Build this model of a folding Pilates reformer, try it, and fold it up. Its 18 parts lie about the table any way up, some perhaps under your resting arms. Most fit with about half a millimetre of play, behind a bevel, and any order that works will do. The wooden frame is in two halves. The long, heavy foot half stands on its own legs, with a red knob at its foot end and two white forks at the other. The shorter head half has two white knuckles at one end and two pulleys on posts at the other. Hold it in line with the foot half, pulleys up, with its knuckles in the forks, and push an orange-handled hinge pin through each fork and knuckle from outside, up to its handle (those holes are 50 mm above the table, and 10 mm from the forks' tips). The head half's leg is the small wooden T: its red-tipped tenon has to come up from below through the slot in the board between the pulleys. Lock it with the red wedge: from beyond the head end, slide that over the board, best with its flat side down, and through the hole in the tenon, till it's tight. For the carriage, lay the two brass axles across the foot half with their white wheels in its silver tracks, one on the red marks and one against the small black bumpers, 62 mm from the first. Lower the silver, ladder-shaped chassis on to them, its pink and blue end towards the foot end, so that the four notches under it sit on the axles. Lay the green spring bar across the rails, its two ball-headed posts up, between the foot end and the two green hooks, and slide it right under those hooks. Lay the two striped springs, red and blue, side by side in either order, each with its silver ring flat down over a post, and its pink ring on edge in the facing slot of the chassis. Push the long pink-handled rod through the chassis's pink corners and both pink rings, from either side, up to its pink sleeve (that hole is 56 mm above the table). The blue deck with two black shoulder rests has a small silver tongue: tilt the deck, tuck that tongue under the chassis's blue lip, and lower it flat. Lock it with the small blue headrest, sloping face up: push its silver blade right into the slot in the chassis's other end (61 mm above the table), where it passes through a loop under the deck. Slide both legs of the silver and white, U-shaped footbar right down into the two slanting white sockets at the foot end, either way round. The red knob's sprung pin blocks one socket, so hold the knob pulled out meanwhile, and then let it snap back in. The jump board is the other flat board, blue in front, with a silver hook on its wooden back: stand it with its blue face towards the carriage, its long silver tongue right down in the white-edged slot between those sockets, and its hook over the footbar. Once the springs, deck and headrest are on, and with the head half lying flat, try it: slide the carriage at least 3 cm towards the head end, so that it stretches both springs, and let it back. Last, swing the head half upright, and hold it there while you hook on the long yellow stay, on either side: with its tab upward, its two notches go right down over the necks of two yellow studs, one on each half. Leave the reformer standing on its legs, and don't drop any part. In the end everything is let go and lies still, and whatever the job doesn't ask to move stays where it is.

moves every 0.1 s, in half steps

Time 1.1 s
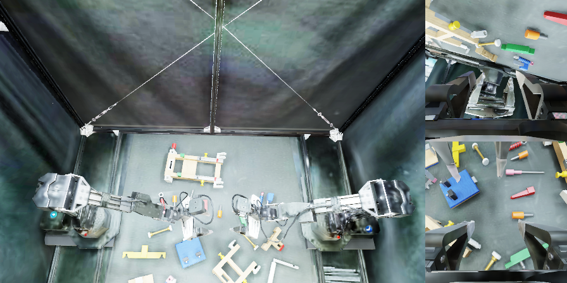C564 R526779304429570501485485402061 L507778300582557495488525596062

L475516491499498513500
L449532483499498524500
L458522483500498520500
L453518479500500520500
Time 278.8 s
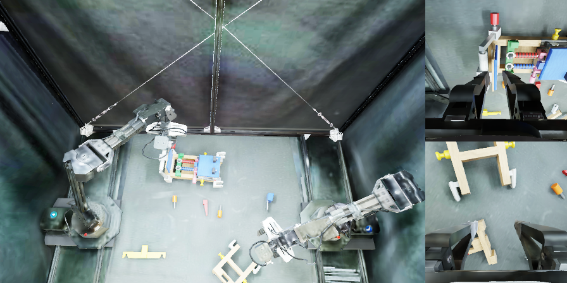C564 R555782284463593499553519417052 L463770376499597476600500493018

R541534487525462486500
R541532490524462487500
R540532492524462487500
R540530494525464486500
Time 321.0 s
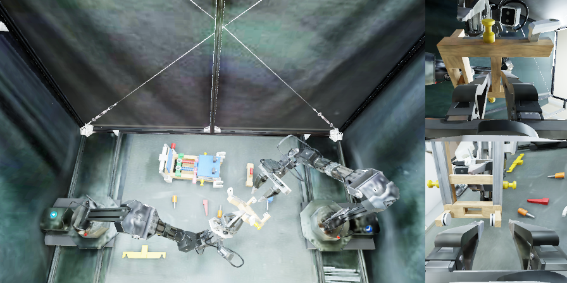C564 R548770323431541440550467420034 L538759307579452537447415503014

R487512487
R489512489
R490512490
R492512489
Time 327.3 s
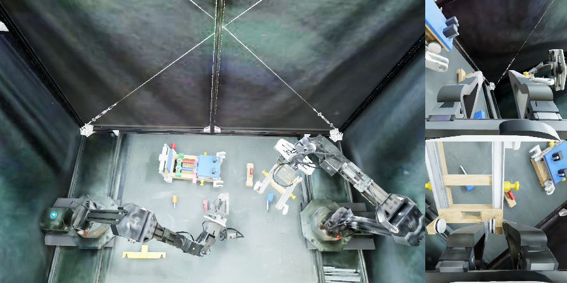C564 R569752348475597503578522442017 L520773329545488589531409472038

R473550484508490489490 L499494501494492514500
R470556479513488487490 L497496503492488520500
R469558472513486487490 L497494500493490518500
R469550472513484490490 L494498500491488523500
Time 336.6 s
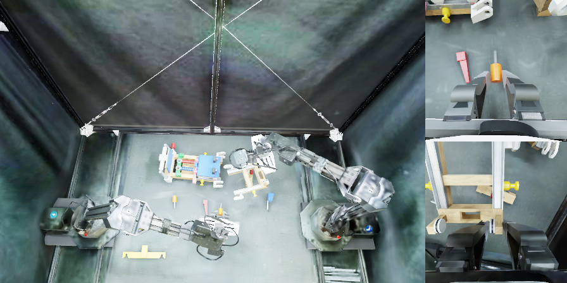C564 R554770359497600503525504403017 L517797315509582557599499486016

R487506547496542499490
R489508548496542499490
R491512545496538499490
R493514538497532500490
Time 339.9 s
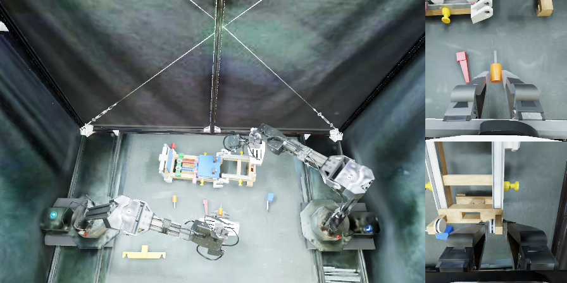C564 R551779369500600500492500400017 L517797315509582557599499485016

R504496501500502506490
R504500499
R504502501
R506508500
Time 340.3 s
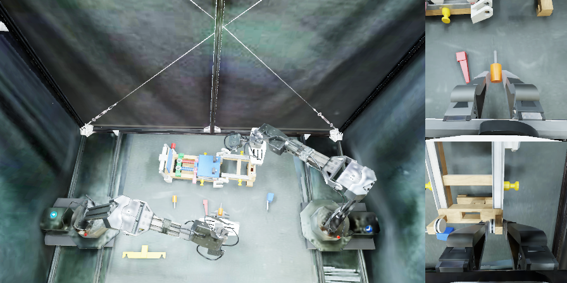C564 R551778369498600500491500400017 L517797315509582557599499485016

R504508501
R503512503
R503514503
R504514501
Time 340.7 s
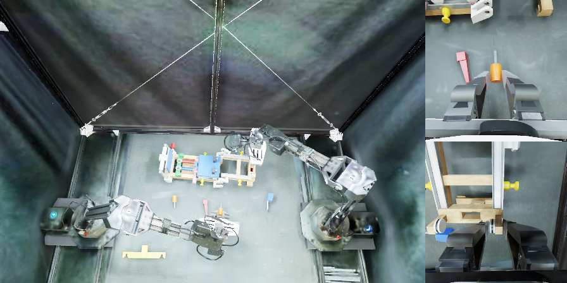C564 R551779369497600501491500400017 L517797315509582557599499485016

R504518501
R506520500
R506520500
R506522500
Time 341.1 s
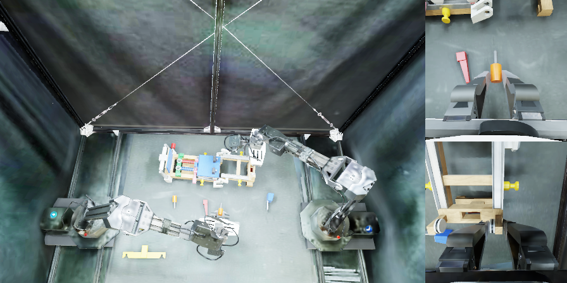C564 R551780369497600501491501400017 L517797315509582557599499485016

R506522500
R506522500
R504524499
R504526499
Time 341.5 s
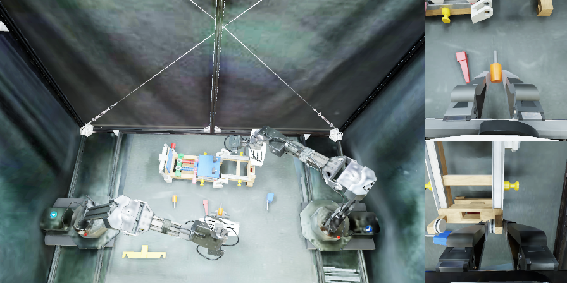C564 R551781369496600501491501400017 L517797315509582557599499485016

R507526499
R504524499
R504522499
R506520500
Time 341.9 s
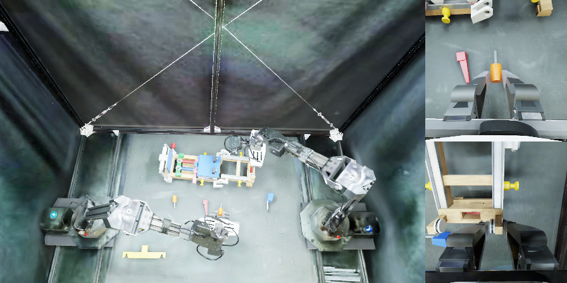C564 R551783369496600501491501400017 L517797315509582557599499485016

R506520500
R506520500
R507518499
R507518499
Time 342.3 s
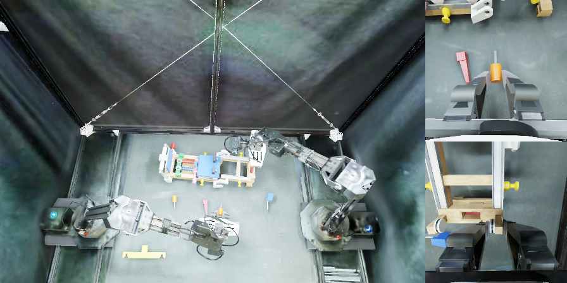C564 R551784369497600501491501400017 L517797315509581557599499485016

R504516499
R503512500
R503508500
hold
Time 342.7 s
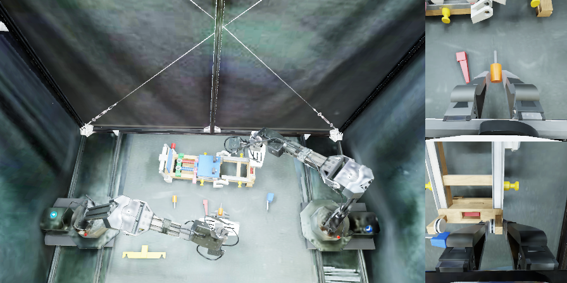C564 R552785369498600500491500400017 L517797315509581557599499485016

hold
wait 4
R500502500500498497490
R500506500
R500508500
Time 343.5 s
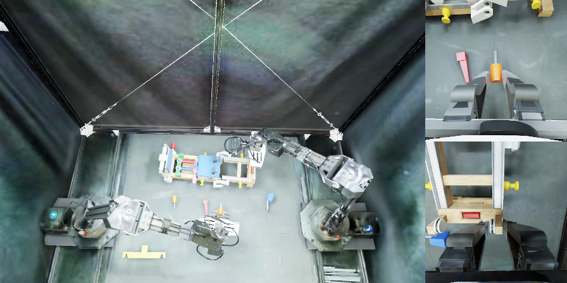C564 R552786369499600500491499400017 L517797315509581557599499485016

R499508501
R499510501
R500512500
R500512500
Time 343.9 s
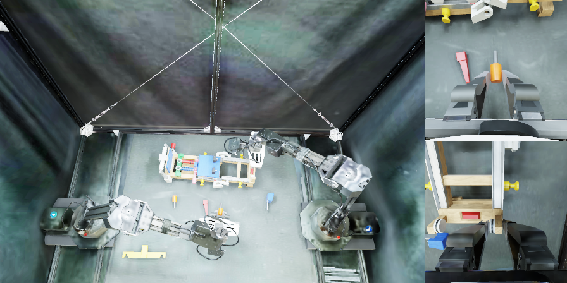C564 R552788369499600500491500400017 L517797315509581557599499485016

R499510499
R497512497
R499514499
R499514499
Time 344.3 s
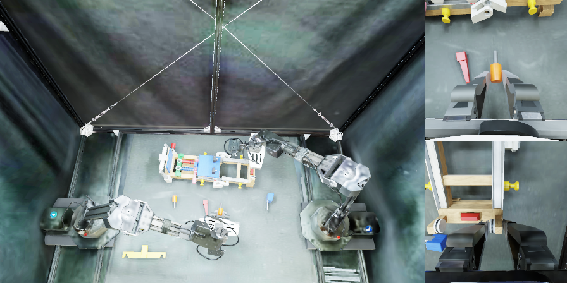C564 R552790369499600500491500400017 L517797315509581557599499485016

R496512499
R499512499
R497508500
R496506499
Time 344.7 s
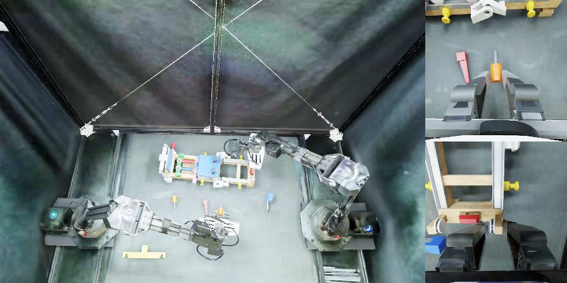C564 R552791369499600500491499400017 L517797315509581557599499485016

R497506497
R496506499
R497506497
R497506497
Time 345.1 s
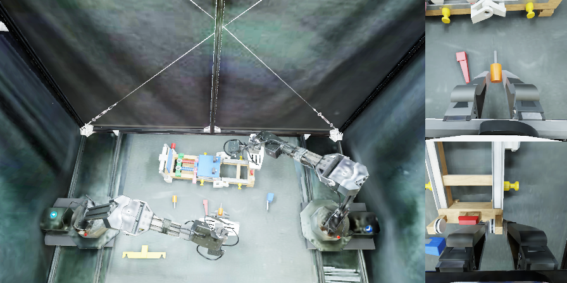C564 R552792369499600500491499400017 L517797315509581557599499485016

R496504499
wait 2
R497500497
hold
R496500499
hold
R496500499
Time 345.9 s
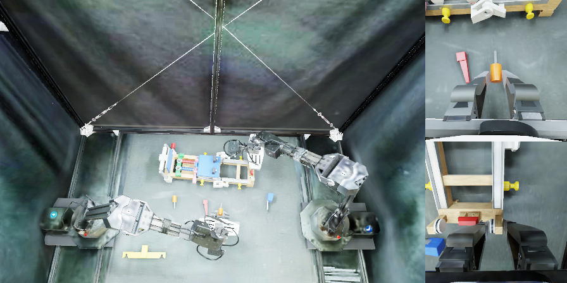C564 R552793369499600500491500400017 L517797315509581557599499485016

R496498499501502501490
hold
hold
hold
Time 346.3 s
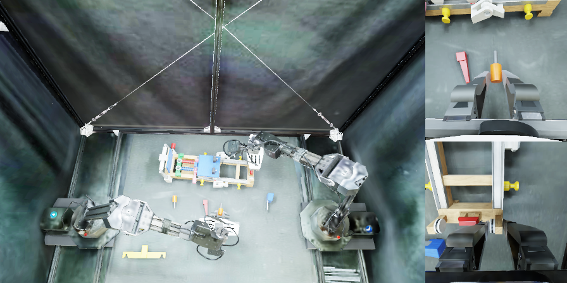C564 R551793369499600500491500400017 L517797315509581557599499485016

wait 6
L500490514508498511490
L500482525518498521490
L497480531523496531490
L493482533523496534490
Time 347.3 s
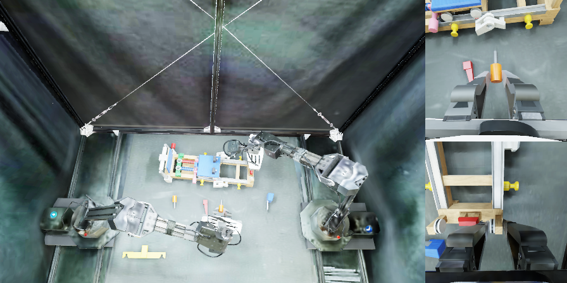C564 R551793369499600500491500400017 L517793319499576565598513487016

L490490530521494535490
L487498530521492535490
L490514533516492524490
L496526533508496514490
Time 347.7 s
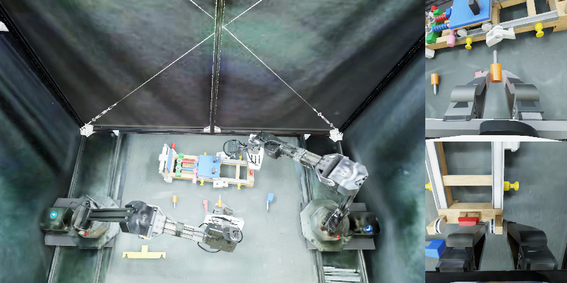C564 R551793369499600500491500400017 L515792323484568572595530493016

L497530528504498507490
L500528523503500506490
L500522514
L500514517
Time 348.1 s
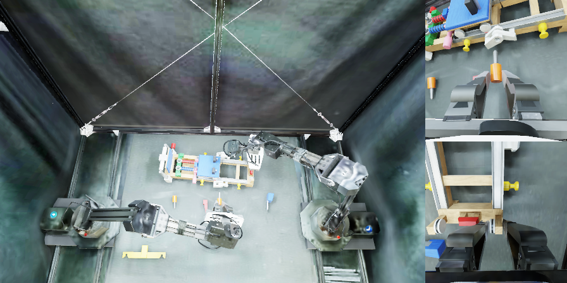C564 R551793369499600500491500400017 L515796326482567572595532494016

L500508517
L501506521
L500508523
L499508524
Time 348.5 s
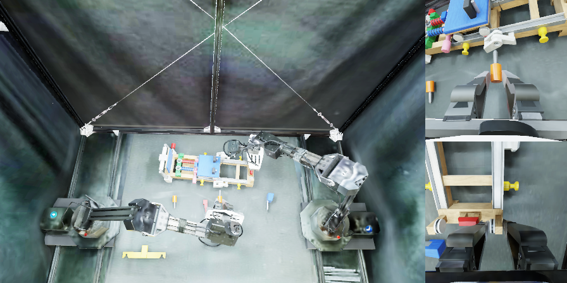C564 R551793369499600500491500400017 L515796329482567572595532494016

L499508516
L497506511
L497508506
L497508503
L497508506
L496508504
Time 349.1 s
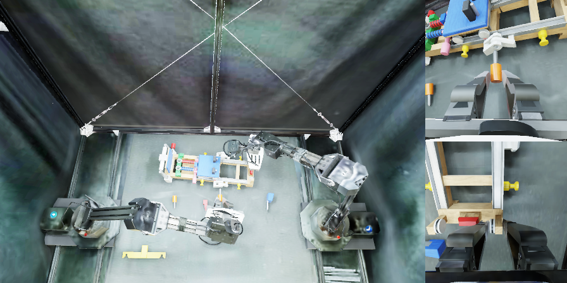C564 R551793369499600500491500400017 L516796330482567572595532494016

L497508503
L496506504
L497502503
hold
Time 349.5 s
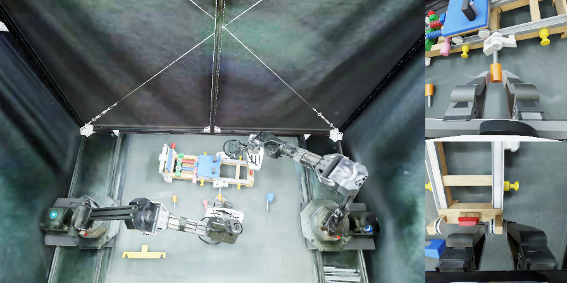C564 R551793369499600500491500400017 L515796330482566573594533494016

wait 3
L500502503
L500504506499502501490
L500502508
L501500510
L501498510
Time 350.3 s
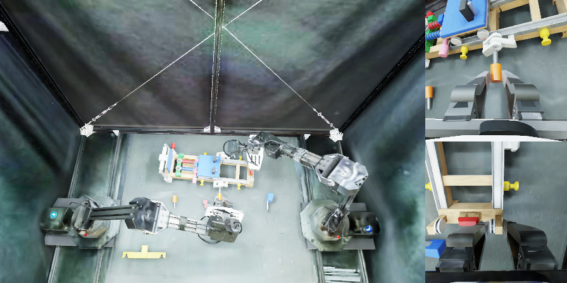C564 R551793369499600500491500400017 L515797331482567572594534493016

L501498510
L501498507
L503496508
L501496510
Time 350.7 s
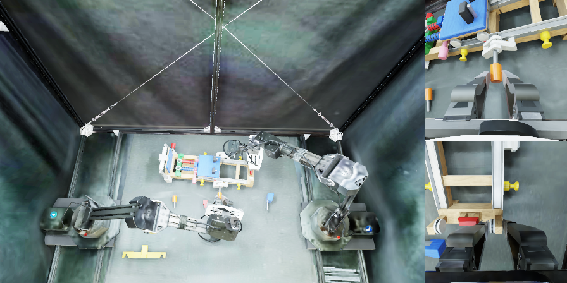C564 R551793369499600500491500400017 L515797333482567572594534492016

L501496510
L501496507
L501496504
L500498506
L501496504
L500496506
L501496504
L501496504
L500498506
L500498506
L501496504
L501498504
L499498504
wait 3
L500498503
L500494506
L500494508
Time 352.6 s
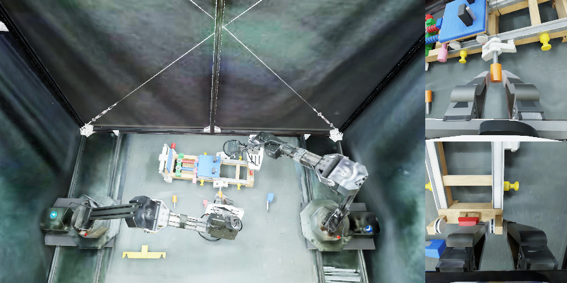C564 R551793369499600500491500400017 L516797334482567572594534492016

L501496513
L501496510
hold
L500496494
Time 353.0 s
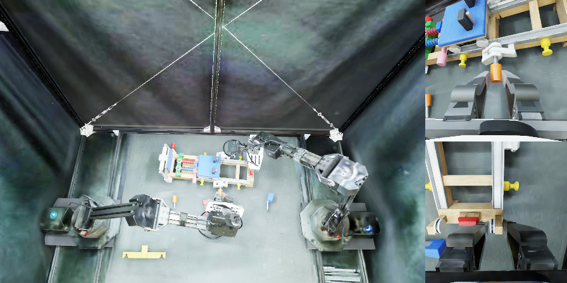C564 R551793369499600500490500400017 L516797336482567572594534492016

L500496494
L500496494
L500496494
L500496494
L500496494
L500496494
L500496494
hold
L500496497
hold
L500496497
hold
L500498494
L503500497
L503500500
L504500504
L506500508
L504500513
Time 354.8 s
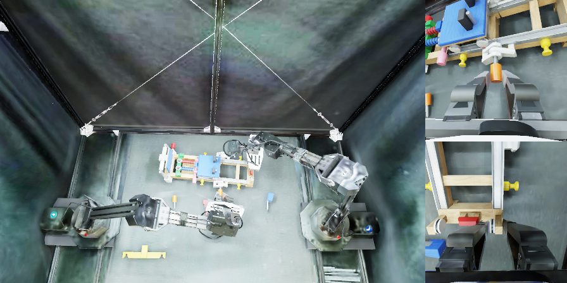C564 R551793369499600500490500400017 L516797336482567572594534493016

L506498517
L507498521
L506500525
L506498528
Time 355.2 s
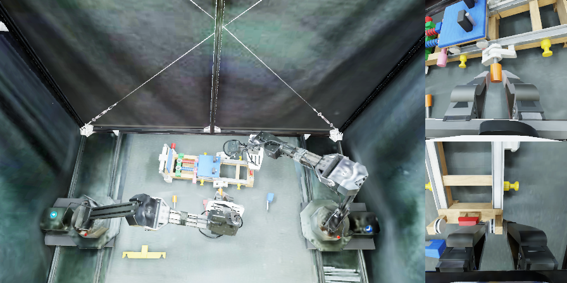C564 R551793369499600500490500400017 L516797337481568571594534492016

L507498530
L507500524
L507498518
L504500518
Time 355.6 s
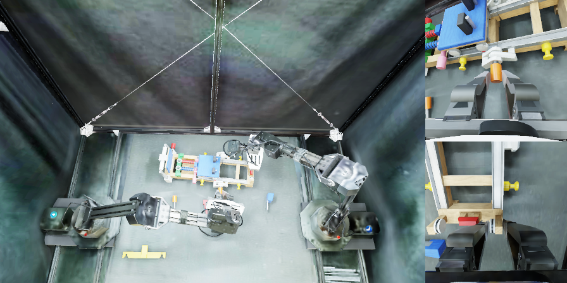C564 R551792369499600500490500400017 L516797338481568571594534492016

L506500517
L507498518
L506500517
L506500517
L506498517
L503500514
L504500513
L501500513
L501500516
L501500513
L503498514
L504500513
L500508506
L493518499
L494516500501500499516
L494514500500500500516
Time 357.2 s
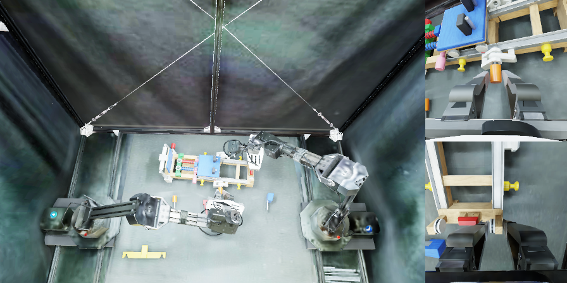C564 R551792369499600500490500400017 L516797339482566573594533493024

L493514499499500501512
L494512486
L497514477
L497510475
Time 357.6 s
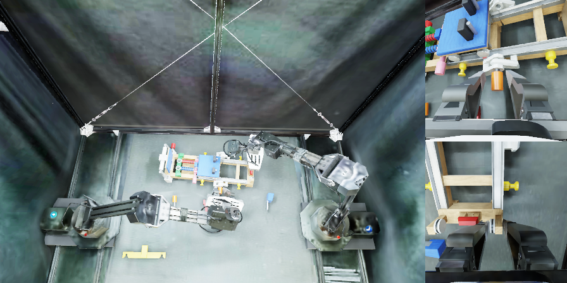C564 R551792369499600500490500400017 L515798341481566573594533494030

L497508477
L503496480
L508482486497500503500
L508480486
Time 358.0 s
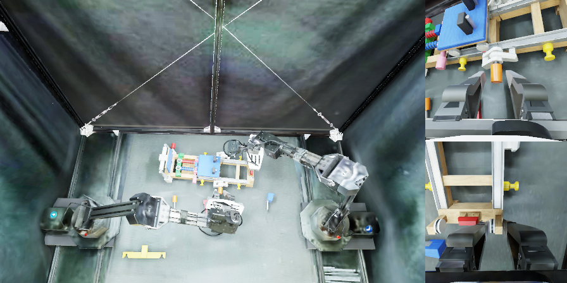C564 R551792369499600500490500400017 L516797338481567572594534493030

L504486482496498501500
L504484470
L510474462
L510480473
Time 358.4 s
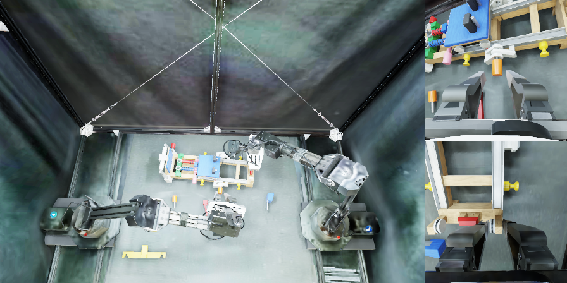C564 R551792369499600500490500400017 L517793334480568571594534494030

L507492484
L503500497
hold
L503502503
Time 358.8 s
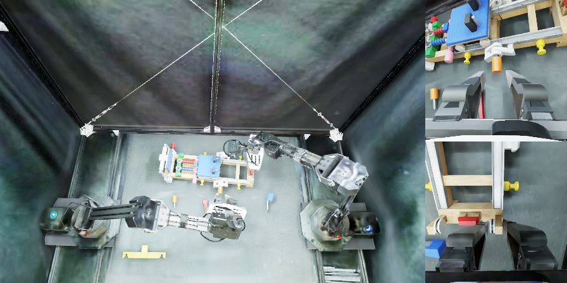C564 R551792369499600500490500400017 L517792332481568571594534493030

L503502503
L501504501
L500506500
L500504503
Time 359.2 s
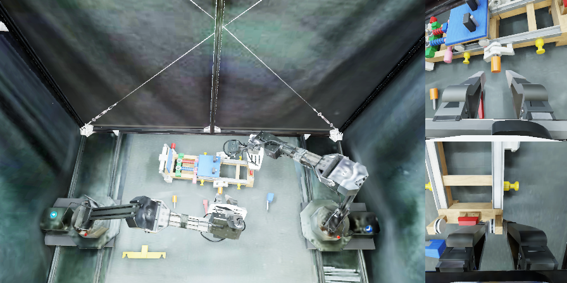C564 R551792369499600500490500400017 L517792332480568571594534493030

hold
hold
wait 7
L499502496500500500475
L497504489500500500475
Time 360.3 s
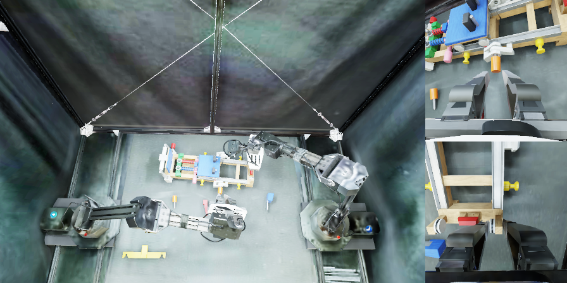C564 R551792369499600500490500400017 L517792332480568571594535493011

L496506484500500500487
L494506480
L494506477
L494508477
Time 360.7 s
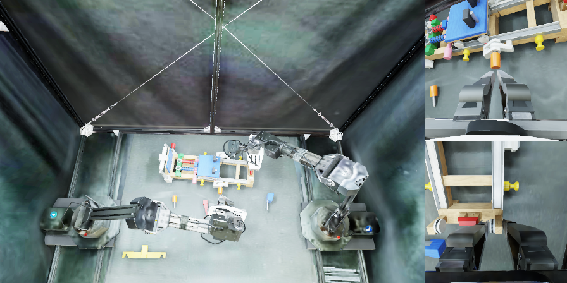C564 R551792369499600500490500400017 L517793330481568570594534493002

L493508479
L492508486
L494506492
L494508497
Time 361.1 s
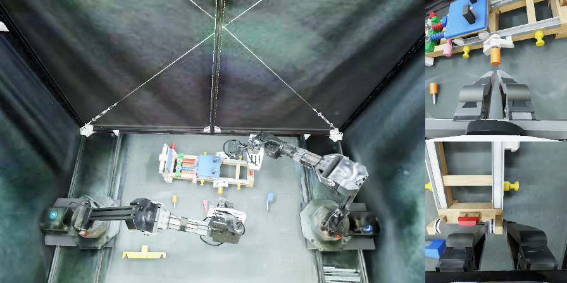C564 R551792369499600500490500400017 L517793329481568570594534493002

L493510504
L493514507
L493516510
L494510506
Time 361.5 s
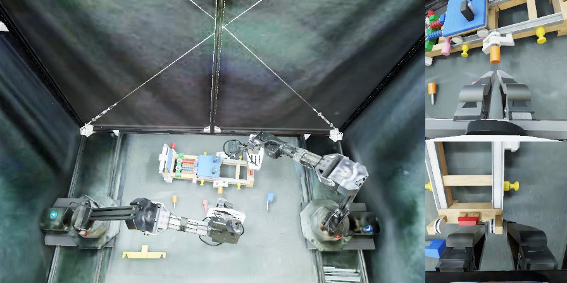C564 R551792369499600500490500400017 L516795329481568570593535492002

L494510508
L494508511
L493510513
L494510514
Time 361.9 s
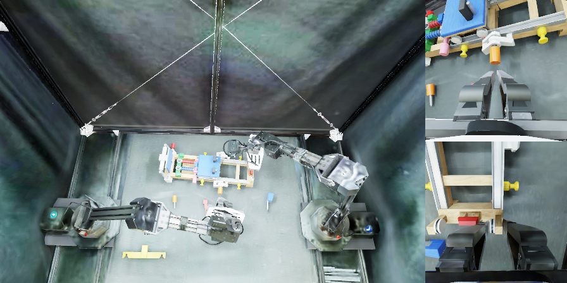C564 R551792369499600500490500400017 L516796330481568570593535492002

L494506514
L497502514
L496502516
L497502514
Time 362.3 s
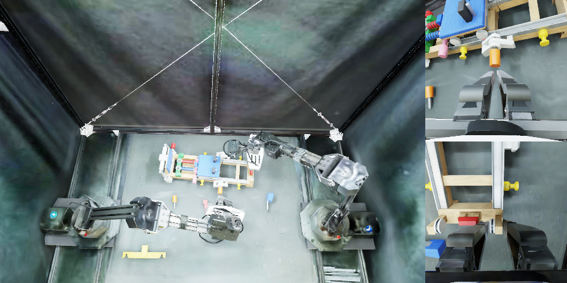C564 R551792369499600500490500400017 L516797332481568570594535492002

L497502514
L497502514
L497502514
L496502513
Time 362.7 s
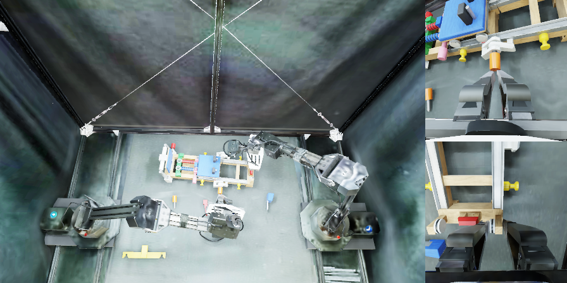C564 R551792369499600500490500400017 L516797333481568570594534493002

L497502514
L496502513
L496500516
L496500518
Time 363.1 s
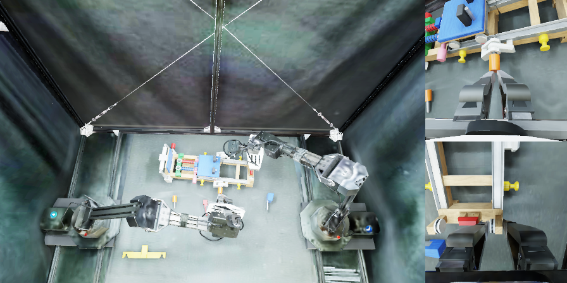C564 R551792369499600500490500400017 L516797334481568570594534492002

L494500517
L494500517
L494500517
L494498517
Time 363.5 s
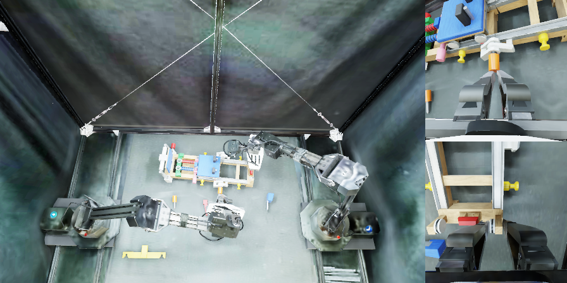C564 R551792369499600500490500400017 L516797334481568570594534492002

L494496517
L500500500500500500500
L500500500
L501498496
